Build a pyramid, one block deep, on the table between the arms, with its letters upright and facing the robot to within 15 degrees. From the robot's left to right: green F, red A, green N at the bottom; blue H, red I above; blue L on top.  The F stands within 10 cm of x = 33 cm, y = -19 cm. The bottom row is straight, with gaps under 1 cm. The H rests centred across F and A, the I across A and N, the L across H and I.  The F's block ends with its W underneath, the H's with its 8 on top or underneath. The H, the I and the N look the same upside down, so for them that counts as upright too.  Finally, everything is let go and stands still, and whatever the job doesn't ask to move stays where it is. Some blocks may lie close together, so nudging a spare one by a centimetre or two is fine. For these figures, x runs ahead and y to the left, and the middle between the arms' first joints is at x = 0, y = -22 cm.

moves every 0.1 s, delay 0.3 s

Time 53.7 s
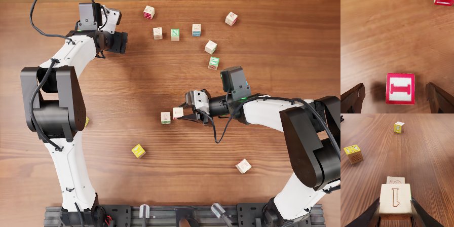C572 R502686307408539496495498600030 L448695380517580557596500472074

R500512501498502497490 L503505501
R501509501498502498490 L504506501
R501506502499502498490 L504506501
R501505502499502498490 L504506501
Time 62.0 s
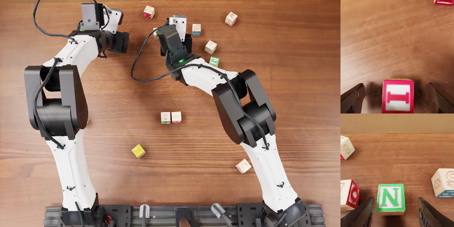C572 R501693385504551586600501495049 L449696381517580557596500471074

R496502500499497499500
R497502500499497499500
R497504499499497499500
R497504499499497499500
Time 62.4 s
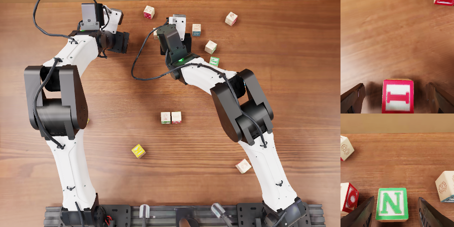C572 R500693387503550587600501496049 L449696381517580557596500471074

R497504499499497499500
R497504499499497499500
R497504499499497499500
R498504499
R499504499
R500504499
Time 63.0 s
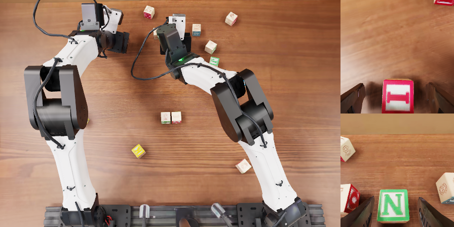C572 R500693387502550587600501497049 L449696381517580557596500471074

R500504499
R500503499
R501503499
hold
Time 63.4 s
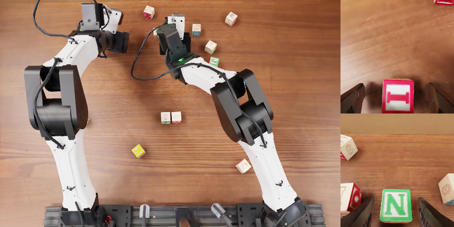C572 R499693387501550587600500499049 L449696381517580557596500471074

hold
R501502499
hold
R501502499
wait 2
R500502499
R500502499
R500502499499500500460
R500502499499500500460
R500501499499500500472
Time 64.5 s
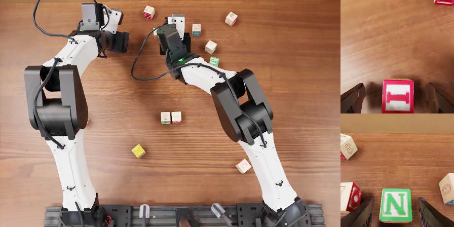C572 R499694387501550587600500499049 L449696381517580557596500471074

R500501499499500500472
R501501499499500500472
R500478499500500501490
R500454500501501501490
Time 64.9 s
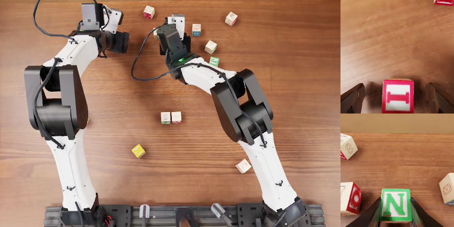C572 R499694387501550587600500499029 L449696381517580557596500471074

R508446488497498493490
R514439478494495487490
R521438469492489478490
R526441463491485472490
R529453459488481468490
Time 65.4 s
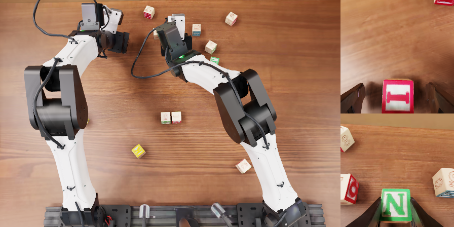C572 R502692383504558582600493501029 L449696381517580557596500471074

R531464457486479466490
R533471457485477466490
R533473457484476466490
R533473457483474467490
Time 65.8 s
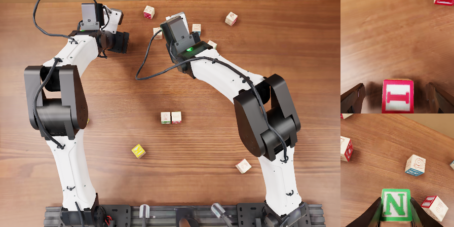C572 R510683369510570571592466521029 L449696381517580557596500471074

R533474457482473469490
R532477457481472471490
R533480458480471472490
R532483457479470473490
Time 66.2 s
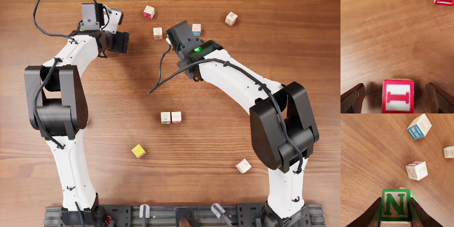C572 R521682352520581555566448553029 L449696381517580557596500471074

R533485457478470474490
R532488457476469476490
R532491457475469478490
R531495457474469480490
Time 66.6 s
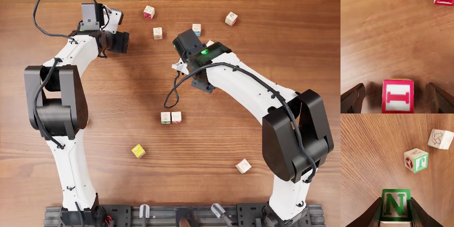C572 R532681337531587538531453583029 L449696381517580557596500471074

R531499458474470482490
R526510467477474485490
R521521474480478488490
R514523484488486492490
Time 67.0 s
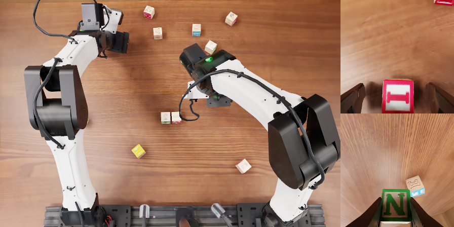C572 R542684322542588521495479598029 L449696381517580557596500471074

R509524491493491494490
R507521494496495495490
R507517495498497496490
R503505498500498498536
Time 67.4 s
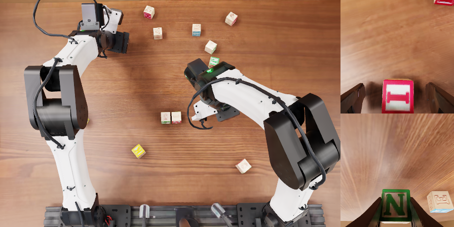C572 R547691314547587513475500597029 L449696381517580557596500471074

R499498498501499500536
R497481498501499501537
R496465499502500501511
R497453501505509507505
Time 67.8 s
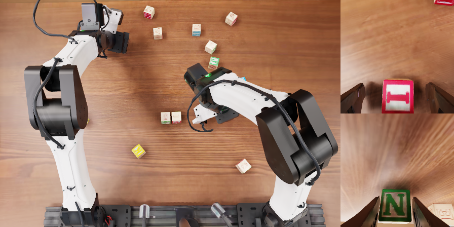C572 R548695315548586514472500596050 L449696381517580557596500471074

R495445506511518513500
R495453505516530519500
R496465501517540523500
R497478495516545525500
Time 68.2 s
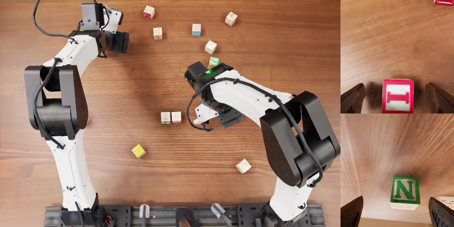C572 R548689313549587510475504597073 L449696381517580557596500471074

R496485491516548525500
R495487491515549526500
R495490490514549526500
R494491492513549526500
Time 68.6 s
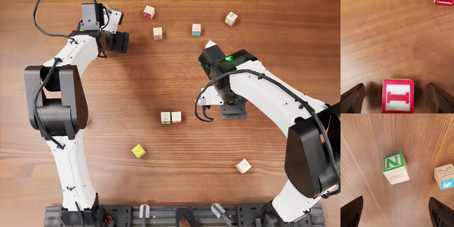C572 R549682313534594507513488598073 L449696381517580557596500471074

R494492492513548526500
R493494493513548527500
R494495493512548527500
R493505496509541523500
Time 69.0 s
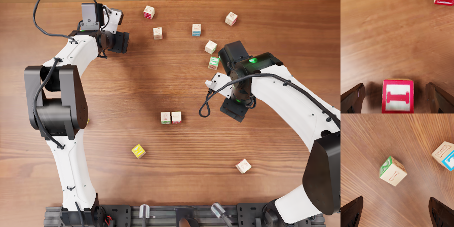C572 R549681313515598511560483578073 L449696381517580557596500471074

R493515499506534519500
R493524500502522513500
R495528499499513508500
R496527498498507504500
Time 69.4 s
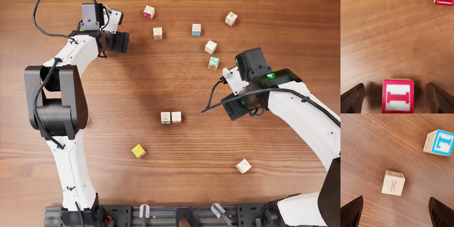C572 R547683315498597523590492543073 L449696381517580557596500471074

R498526496497505502500
R499514495498503502500
R499506495498503502500
R499501495
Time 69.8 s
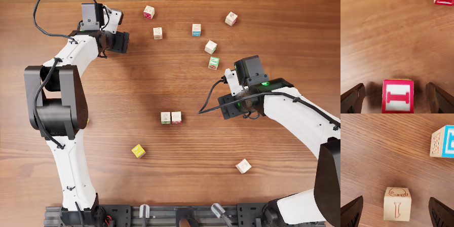C572 R546692317494596526595498531073 L449696381517580557596500471074

R499500496
R499501496
R499501496
R499500496
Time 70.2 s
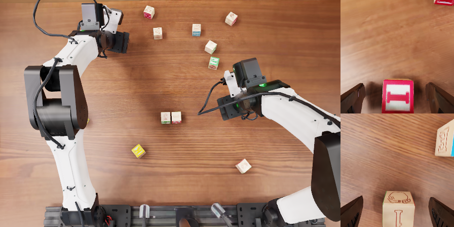C572 R545694317493597525595499530073 L449696381517580557596500471074

R499500496
R499500496
R499500496
R499500496
R499500496
R499500496
R500499497
R500499498
R500498499
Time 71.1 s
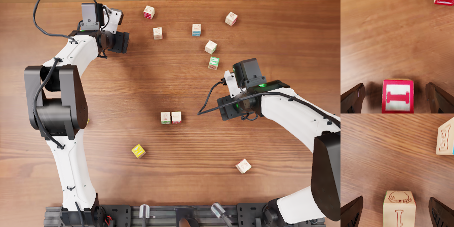C572 R545695316493597525596500529073 L449696381517580557596500471074

R500498500
R500498500
R500498500
R500498500
R500498500
R500498500
R500498500
R500498500
R500498500
R500498500501499500460
R500498500501499500460
R500498500501499500460
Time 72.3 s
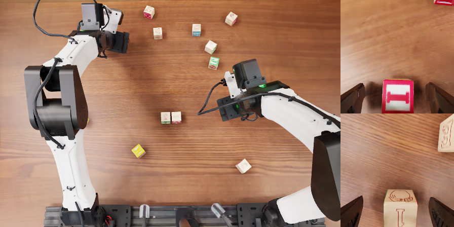C572 R545695316493597524596500528073 L449696381517580557596500471074

R500497501501500500466
R500497501501500500470
R500497502501500500470
R500497502501499500471
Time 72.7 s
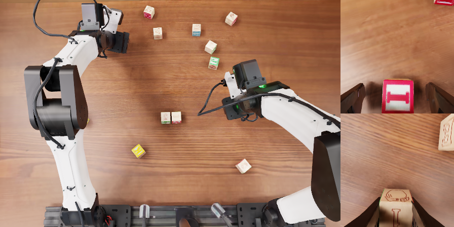C572 R545695315493597524596500528030 L449696381517580557596500471074

R498473505503499500490
R497449509506499501490
R485430513509489502490
R472422516512478503490
R461444507507463502490
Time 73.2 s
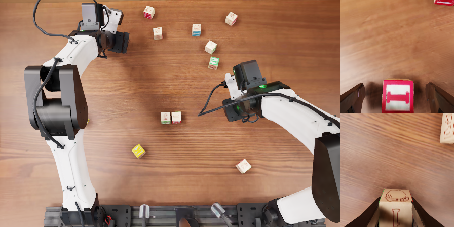C572 R546694313494598520596500528030 L449696381517580557596500471074

R453466499503453501490
R451481496502448500490
R450489495501445500490
R449495494501444500490
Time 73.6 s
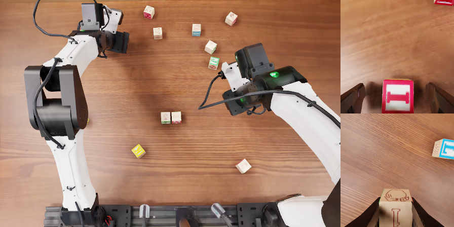C572 R540675313488597522588500547030 L449696381517580557596500471074

R449498494502443501490
R452504495502447502490
R456510495502450502490
R466518497502461502490
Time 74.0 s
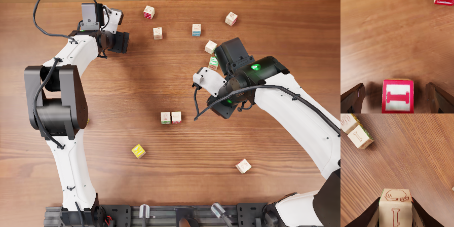C572 R526672309479597511553501585030 L449696381517580557596500471074

R473524498501470502490
R482524500501481502490
R488524500501488502490
R493518497500492501490
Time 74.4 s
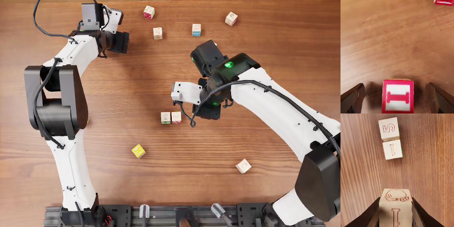C572 R516676307476597501512502599030 L449696381517580557596500471074

R495513495498494500490
R495509496498495500490
R494508497499496500490
R495507497499496500490
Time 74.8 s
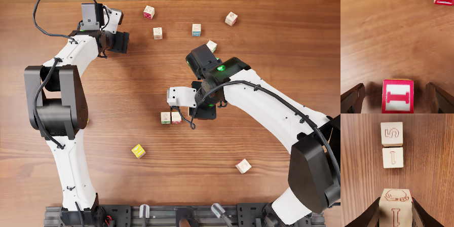C572 R513681308474597501502500600030 L449696381517580557596500471074

R495507497499496500490
R495507497498496500490
R495507497498497500490
R495507497498497500490
R495507497498497500490
R495507497498497500490
R495507497498497500490
R495507497499497500490
R495505498499497500490
R496502499
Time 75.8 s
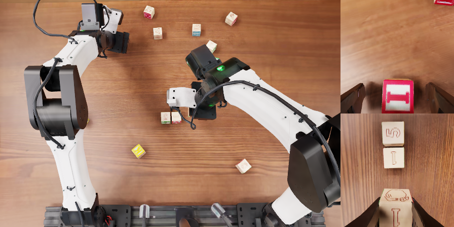C572 R513682308474597500501500600030 L449696381517580557596500471074

R497502500
R497501500
R497500500
R497500500
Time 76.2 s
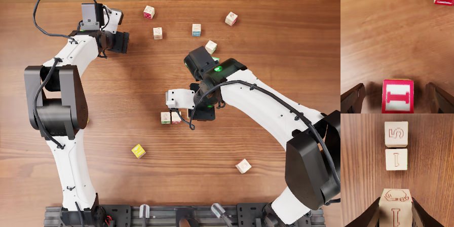C572 R513683307475597499500501600030 L449696381517580557596500471074

R497500500
R497500500
R497500500
R498500500
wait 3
R496510502
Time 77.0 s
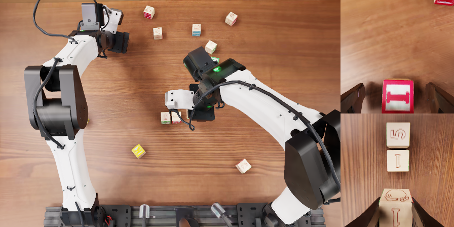C572 R512683307474597498498502600030 L449696381517580557596500471074

R493520502
R493527499
R497529494
R500524494
R500520496
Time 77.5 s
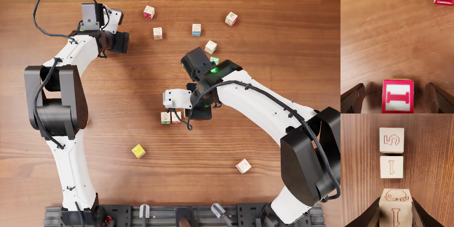C572 R510686309473596500497499600030 L449696381517580557596500471074

R501513496
R502508496
R503504496
R503503497
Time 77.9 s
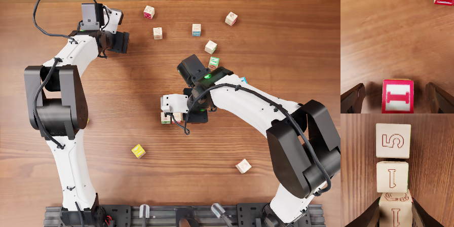C572 R509693308473596499496500600030 L449696381517580557596500471074

R503503497
R503503497
R503503497
R502503498
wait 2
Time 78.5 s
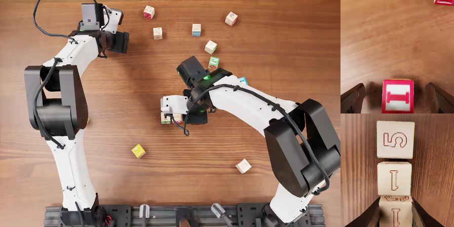C572 R509694307474597498496501600030 L449696381517580557596500471074

hold
R501500500500500500535 L500500500500501500460
R501500500500500500535 L500500500500501500460
R501500500500500500526 L500500500500500500460
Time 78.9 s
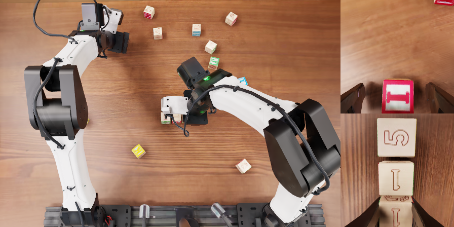C572 R509695307474597498498501600030 L449696381517580557596500471074

L499500500500500500465
L499500500500500500472
L499500500500500500472
L499500500500500500472
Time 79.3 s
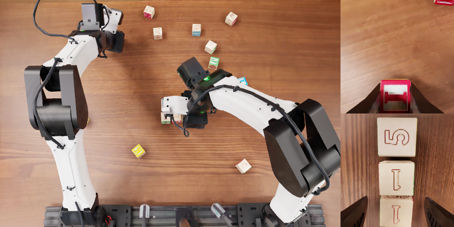C572 R509695307474597498498502600063 L449696381517580557596500471029

R498476504503500502510 L499477500501500500490
R495454508505500503510 L499455500502500500490
R500432517507505503505 L504443488501497500490
R502415530512509505500 L509433483504495501490
R511432548513523505500 L523437470507490501490
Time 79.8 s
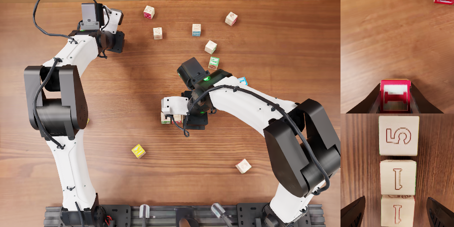C572 R510695306475597496498504600071 L449696379517582555596499471028

R522456561512535503500 L534454455506487500490
R533480566508543500492 L539480445504484499490
R535491568507545499492 L537495441502481499490
R535497571506546499487 L530508443501479499490
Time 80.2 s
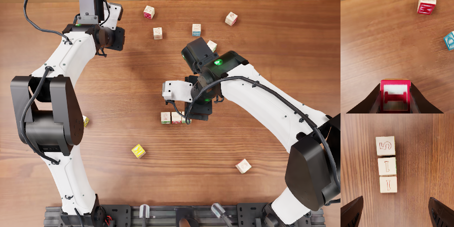C572 R511676313472596505509498600073 L454680371514581557597501475028

R537499571506545499491 L527512447502478499490
R538497573507543500487 L516527460501481499490
R538495574507540500491 L507539470499484500490
R536493568506532499500 L497538484499488501490
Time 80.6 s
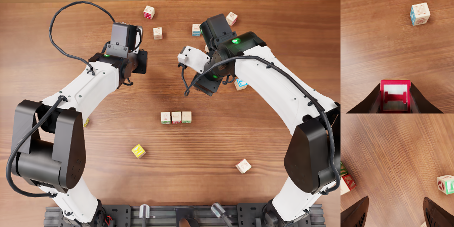C572 R520675333478595521551493586059 L470681351507581558599502486028

R534493560505525499500 L493536493499491501490
R528492547504517498500 L494532496498494501490
R523490538504511498500 L495527496498496501490
R516491524503507498500 L496512500500498501536
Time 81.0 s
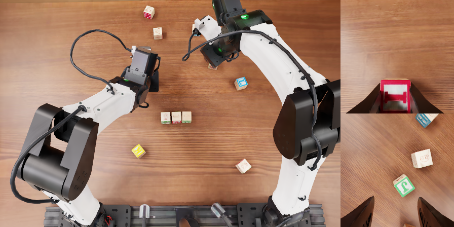C572 R530676355487594532578490561049 L475691342500580559600501498028

R511492515503504498500 L497501503501498500536
R508494509502503498500 L497483503501499500537
R508494507502503498500 L498466505503499500512
R508495507502503498500 L498452508501494493506
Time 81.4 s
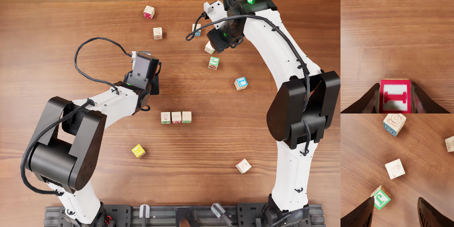C572 R535675365491593535584489553049 L474696342499580560600501501049

R508496507502502498500 L499440514500488485500
R508496507502502498500 L501455513493480476500
R508496506502502498500 L500475510486473470500
R507496506502502498500 L502486507482467466500
